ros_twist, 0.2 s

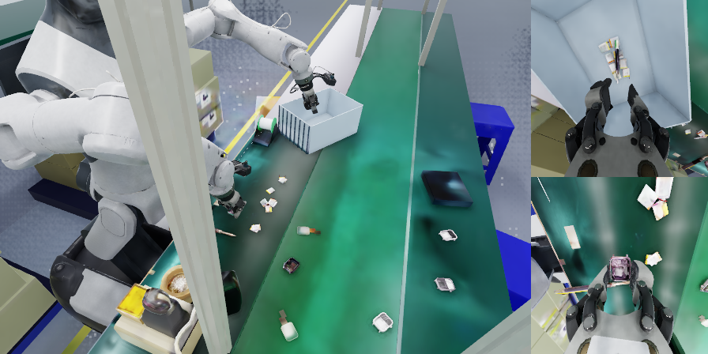R 303 46 62, 4 33 -94, 99 -11 0, 36. L 402 629 136, 30 21 -93, 57 -82 0, 26. Camera 639 -533 803, -27 69 -67, 93 37 0

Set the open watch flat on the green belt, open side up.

right_twist: {linear: {x: 0.094, y: -0.007, z: 0.002}, angular: {x: 0.00, y: 0.01, z: -0.36}}
right_gripper: {position: 0.000}
left_twist: {linear: {x: -0.025, y: -0.035, z: 0.135}, angular: {x: 0.12, y: -0.15, z: -0.01}}
left_gripper: {position: 0.028}
